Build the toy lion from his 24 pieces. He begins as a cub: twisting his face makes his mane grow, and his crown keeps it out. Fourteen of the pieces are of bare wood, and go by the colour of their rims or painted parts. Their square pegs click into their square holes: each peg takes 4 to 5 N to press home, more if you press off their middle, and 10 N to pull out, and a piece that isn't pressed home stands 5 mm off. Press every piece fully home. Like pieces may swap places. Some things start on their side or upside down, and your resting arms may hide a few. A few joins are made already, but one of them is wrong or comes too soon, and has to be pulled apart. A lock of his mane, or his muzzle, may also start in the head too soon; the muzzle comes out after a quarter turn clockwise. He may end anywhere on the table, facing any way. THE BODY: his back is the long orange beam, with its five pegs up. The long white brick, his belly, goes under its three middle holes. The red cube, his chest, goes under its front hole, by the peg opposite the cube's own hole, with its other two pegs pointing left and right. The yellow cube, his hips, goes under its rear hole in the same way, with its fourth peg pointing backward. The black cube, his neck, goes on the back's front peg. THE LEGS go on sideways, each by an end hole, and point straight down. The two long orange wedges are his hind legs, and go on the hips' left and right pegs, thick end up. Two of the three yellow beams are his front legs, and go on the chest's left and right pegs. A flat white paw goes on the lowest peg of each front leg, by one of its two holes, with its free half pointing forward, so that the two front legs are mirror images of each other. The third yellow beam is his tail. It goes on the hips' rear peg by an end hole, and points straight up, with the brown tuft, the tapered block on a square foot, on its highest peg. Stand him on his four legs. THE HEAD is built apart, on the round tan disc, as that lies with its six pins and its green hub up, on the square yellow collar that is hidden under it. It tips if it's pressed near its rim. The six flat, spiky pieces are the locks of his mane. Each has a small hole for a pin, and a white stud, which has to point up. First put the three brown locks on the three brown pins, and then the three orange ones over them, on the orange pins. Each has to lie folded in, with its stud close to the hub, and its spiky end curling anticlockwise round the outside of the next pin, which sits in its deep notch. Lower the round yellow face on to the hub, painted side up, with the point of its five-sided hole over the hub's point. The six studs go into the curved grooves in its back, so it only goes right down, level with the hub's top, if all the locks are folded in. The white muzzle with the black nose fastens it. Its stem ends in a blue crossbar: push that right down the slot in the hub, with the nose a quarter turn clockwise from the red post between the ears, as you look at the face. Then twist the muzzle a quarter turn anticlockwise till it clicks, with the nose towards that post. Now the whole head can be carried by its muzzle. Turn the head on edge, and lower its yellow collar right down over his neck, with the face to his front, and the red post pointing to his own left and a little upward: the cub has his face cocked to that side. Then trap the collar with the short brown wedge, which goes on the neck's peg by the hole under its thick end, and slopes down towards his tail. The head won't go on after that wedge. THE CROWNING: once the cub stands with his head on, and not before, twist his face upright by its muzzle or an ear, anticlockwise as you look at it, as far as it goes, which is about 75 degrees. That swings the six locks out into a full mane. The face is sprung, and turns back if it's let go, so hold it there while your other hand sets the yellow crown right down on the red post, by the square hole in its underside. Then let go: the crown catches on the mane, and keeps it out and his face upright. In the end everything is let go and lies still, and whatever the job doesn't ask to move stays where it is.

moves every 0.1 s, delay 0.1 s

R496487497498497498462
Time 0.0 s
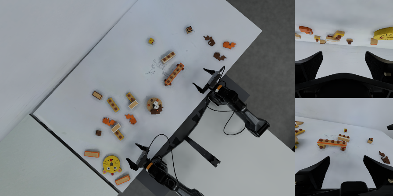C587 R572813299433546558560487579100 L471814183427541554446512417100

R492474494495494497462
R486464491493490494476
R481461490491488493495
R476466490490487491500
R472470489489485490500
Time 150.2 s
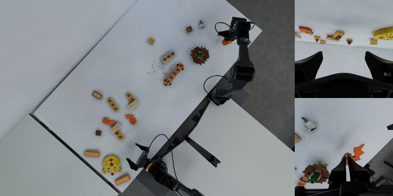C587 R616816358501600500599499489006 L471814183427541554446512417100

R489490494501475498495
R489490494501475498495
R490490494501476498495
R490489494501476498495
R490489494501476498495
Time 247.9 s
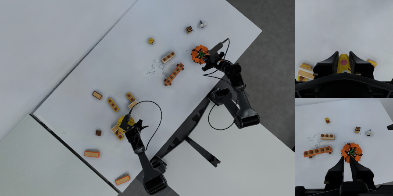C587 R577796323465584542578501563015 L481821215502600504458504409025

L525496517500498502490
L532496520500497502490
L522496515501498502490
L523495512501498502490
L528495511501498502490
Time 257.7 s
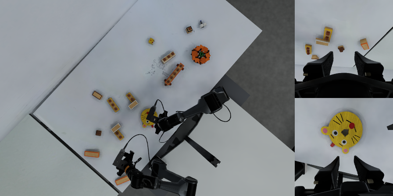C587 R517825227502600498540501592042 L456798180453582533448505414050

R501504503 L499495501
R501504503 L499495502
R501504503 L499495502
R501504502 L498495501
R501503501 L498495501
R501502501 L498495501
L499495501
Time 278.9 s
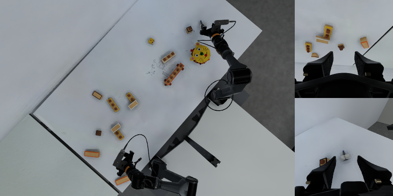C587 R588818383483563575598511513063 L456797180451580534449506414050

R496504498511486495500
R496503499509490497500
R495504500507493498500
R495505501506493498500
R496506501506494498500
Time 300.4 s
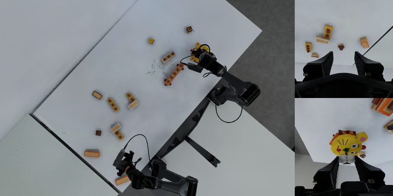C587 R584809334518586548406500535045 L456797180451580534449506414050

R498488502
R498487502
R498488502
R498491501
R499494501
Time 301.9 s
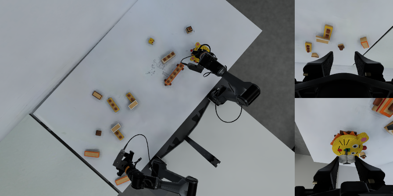C587 R585809333518587547406501535045 L456797180451580534449506414050

R498496501
R498496501
R498496501
R498496501
R498496501
R498496501
R498496501
R499497501
R499497501
R499497501
R498496501
R498497501
R499497501
R499497501
R499496501
R499497501
R498497501
R498497501
R499497501
R499497501
R499497501
R499497501
R498497501
R498497501
R498497501
R498498502
R498498502
R497498502
R498498502
R498498502
R498498501
R498499501
R499499501
R499499501
R499499501
R499499501
R499499501
R499499501
R499499501
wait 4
R499500500
R499501500
R499502500
R500503500
R500503500
R501504500
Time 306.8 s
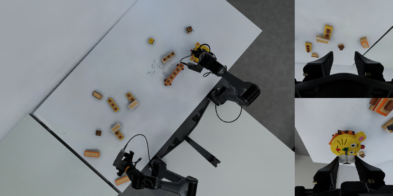C587 R584809334517586547406499535045 L456797180451580534449506414050

R501505500
R502506500
R502506499
R503507499
R503507499498500497490
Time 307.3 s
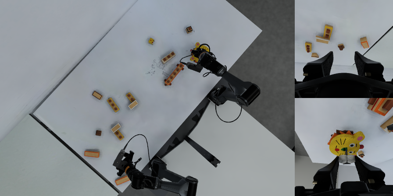C587 R583809334516586548407498535045 L456797180451580534449506414050

R504507498498500497490
R504506498
R504505498
R504505498
R504505498
R504504498
R503504498
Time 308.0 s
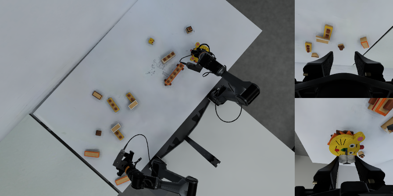C587 R583810334517586548406498535045 L456797180451580534449506414050

R503504498
R502504498
R502504498
R502504498
R502504498
R502504498
R502504499
R502504499
R503503498
R504502497
R505502497
R506502497
R505502498
R505502499
R504502499
R503502499
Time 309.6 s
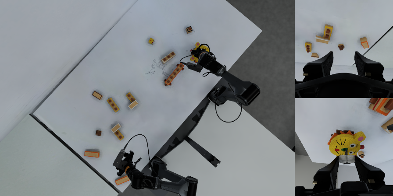C587 R583810334517586548406499535045 L456797180451580534449506414050

R501502498
R501502497
R501502496
R502502495
R504502495
R505502495
R505502496
R506502497
R504502498
R504502498
R503502498
R502502498
R503502497
R503502497
R503502497
R503502497
R503502497
R503502497
R503502497
R503501497
R503501498
R503501498
R503499498
R502498498
R502496499
R502494499
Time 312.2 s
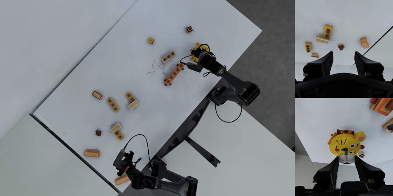C587 R583810334517586548406499534045 L456797180451580534449506414050

R501493499500500500490
R499491501
R497489502
R497488502
R496486504503500503490
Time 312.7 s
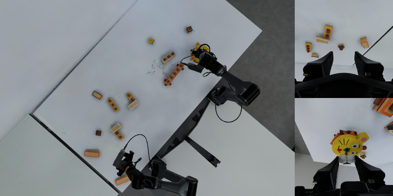C587 R585809333519587546406502534045 L456797180451580534449506414050

R494485505503500503490
R494486505503500503490
R494488505503499503490
R494491505503499503490
R495492504503499504490
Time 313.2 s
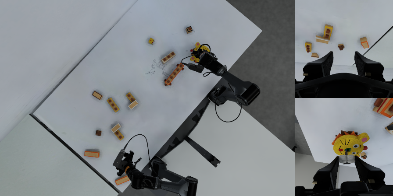C587 R585809333520587545407504535045 L456797180451580534449506414050

R495494504503499503490
R495495504503499503490
R495494504503499503490
R495494504504499503490
R495495504504499503490
R495495504503499503490
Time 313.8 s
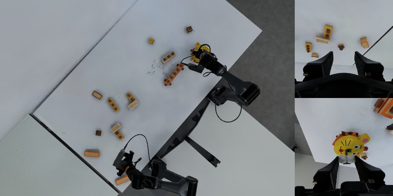C587 R586809332520587544407504535045 L456797180451580534449506414050

R495495504503499503490
R495495504503499503490
R495495504503499503490
R495495504503499503490
R495495504503499503490
R495495504503499503490
R495495504503499502490
R496496504502500502490
R497496503
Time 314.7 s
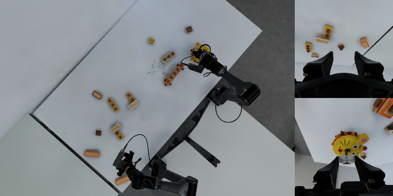C587 R585809332519587545406502535045 L456797180451580534449506414050

R498496502
R498496502
R498496502
R498496502
R498496502
R498496502
R498496502
R498496502
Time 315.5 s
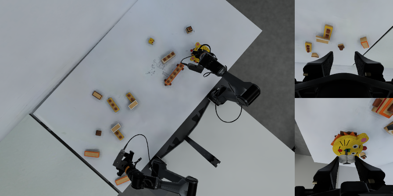C587 R585809333518587546406501535045 L456797180451580534449506414050

R499497502
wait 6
R500500501
R499501501
hold
R499501501
hold
hold
hold
hold
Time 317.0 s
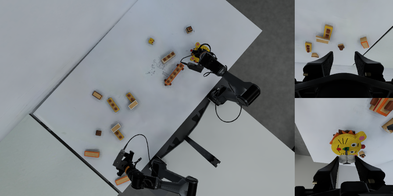C587 R584808333518587547406500535045 L456797180451580534449506414050

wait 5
R500501500
R500502500
R499503500
R499503500
R499504500
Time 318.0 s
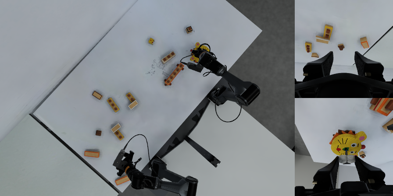C587 R584809334518587546407500536045 L456797180451580534449506414050

R500504500
R500504499
R501505499
R501505498
R502506498
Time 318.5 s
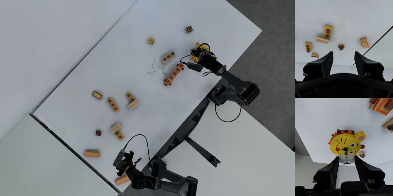C587 R584809334518587547407500536045 L456797180451580534449506414050

R502507498
R502507498
R502506498
R502506497
R502506497
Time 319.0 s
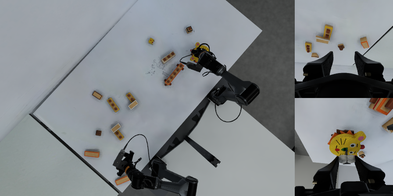C587 R583809335517586547407499536045 L456797180451580534449506414050

R502506497
R502506497
R502506497
R502506496
R502505496
R503504496
R504503496
R505503496
R505503496
R505503497
R505503498
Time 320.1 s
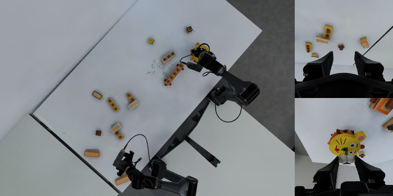C587 R583810335517586548406499535045 L456797180451580534449506414050

R504503498
R502503498
R501503496
R500503495
R501503494
R502503494
R503503494
R504503494
R504503495
R504503496
R504503497
R503503497
R502503497
R502503496
R502503496
R503503495
R502503496
R502503496
R502503496
R502503496
R502503496
R502503496
R502502496
R502502497
R502502497
R502502497
R502502497
R502502497
R502502497
R502502497
R502502497
R502502497
R501502498
R501502498
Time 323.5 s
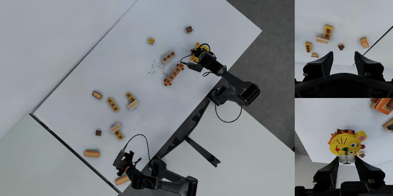C587 R584810335517586548406499535045 L456797180451580534449506414050

R501501499
R501499499
R501497499
R500495500500500500490
R500493501
R499491502
R499489503
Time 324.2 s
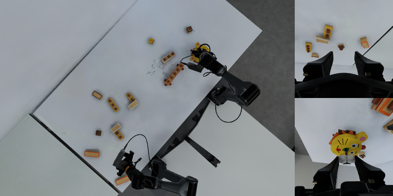C587 R584809334517586547406500534045 L456797180451580534449506414050

R498487504
R497485506503500502490
R496487507504500502490
R496489507505500502490
R496490507505500502490
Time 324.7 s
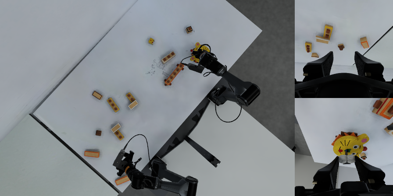C587 R585809332519588544406503535045 L456797180451580534449506414050

R496492507505500502490
R497493506504500502490
R497494505504500502490
R497495506504500502490
R497495506504500502490
R496496506504500501490
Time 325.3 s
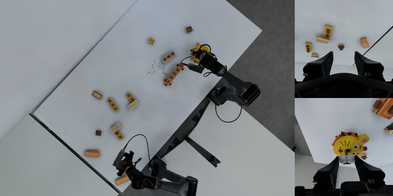C587 R585809332519588544406503535045 L456797180451580534449506414050

R496496506504500501490
R496496506504500501490
R497496506504499502490
R497496506503499502490
R496496506503499501490
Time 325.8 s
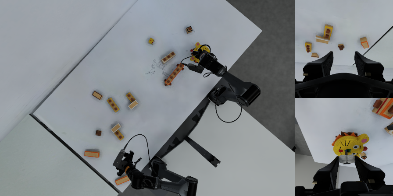C587 R585809332519587545407502535045 L456797180451580534449506414050

R496496506503499501490
R496496506503500501490
R496496506503500501490
R496496507503499501490
R496496507503499501490
R496496507503499501490
R496496506503500501490
R496496506503500501490
R496496506503500501490
R496496507503499501490
R496496507503499501490
R496496507503499501490
R496496506503500501490
R496496506503500501490
R497496506503500501490
R497496506503499501490
R497496506503499501490
R497496506503499501490
R497496506
R497496506
R497496506
R497497506
R497497506
R496497506
R496497507
R496497507503499501490
R496497508503499501490
R496498508503498501490
R495498508503498501490
R495498508503498501490
R495498507503499501490
R495498507503499501490
R495498507503499501490
R495498507503498501490
R495498508503499501490
R495498507
R495498507
R495498507
R496498507
R496498507
R496498507
R495498507
R495498507
R496498506
R496498506
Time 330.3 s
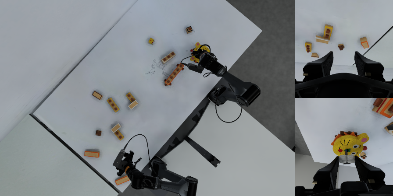C587 R585809333519587546406502535045 L456797180451580534449506414050

R496498505
R496498505
R496498505
R496498505
R496498505
R496498505
R497498505
R497498503
R498498502
R498498502
